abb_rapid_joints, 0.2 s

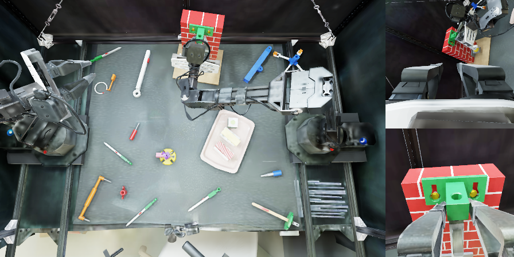R joints -11 32 -1 -88 89 123, 296 -44 210, 99 -17 -4, -17 -99 -1, 22. L joints -26 -50 35 61 71 -9, 93 224 386, 57 -73 -37, -62 -9 -78, 20. Camera -165 -10 877, 23 -1 -97, -1 -100 1
T_ROB_R: MoveAbsJ [-10.6,32.2,-0.6,-88.3,88.7,123.1], vmax, fine, tool0;
T_ROB_R: g_MoveTo 21.9;
T_ROB_L: MoveAbsJ [-25.6,-50.1,35.4,61.5,71.3,-9.4], vmax, fine, tool0;
T_ROB_L: g_MoveTo 20.1;

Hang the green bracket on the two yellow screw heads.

T_ROB_R: MoveAbsJ [-11.3,32.4,-1.3,-88.6,88.2,122.8], vmax, fine, tool0;
T_ROB_R: g_MoveTo 0.0;
T_ROB_L: g_MoveTo 21.0;
